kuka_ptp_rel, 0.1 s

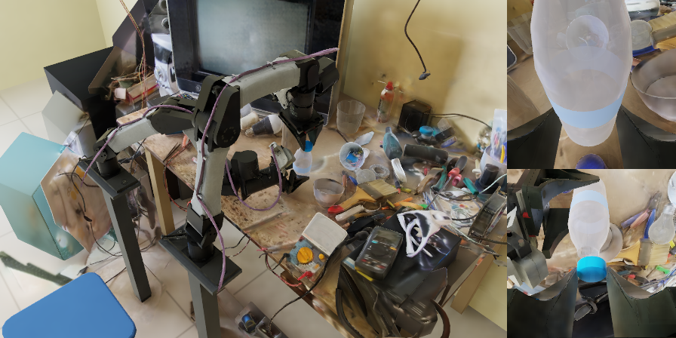R joints -5 102 101 -77 -12 -82, 365 -259 204, 22 19 -96, 96 -22 18, 30. L joints -61 146 81 72 -41 20, 395 -228 67, 94 -33 9, -30 -92 -26, 53. Camera -392 -822 894, 54 55 -64, 71 -70 0

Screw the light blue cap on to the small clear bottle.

R: PTP_REL {A1 0.15, A2 -0.59, A3 -1.45, A4 0.93, A5 0.07, A6 -2.71}
R: GRIP(0.0)
L: GRIP(12.2)
